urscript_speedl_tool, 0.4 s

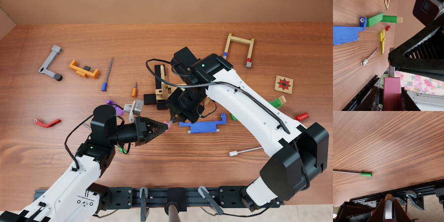R 24 625 178, -38 89 -26, 78 16 -60, 8. L -11 626 149, 95 24 20, 23 -97 7, 20. Camera 787, 0 95 31, 100 0 0

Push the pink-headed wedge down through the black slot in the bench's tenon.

speedl(in_tool([0.000, 0.000, 0.001, 0.00, 0.00, 0.00]), a=5) # right
rq_move(196) # right
speedl(in_tool([-0.002, 0.000, 0.002, 0.01, -0.01, 0.01]), a=5) # left
rq_move(251) # left
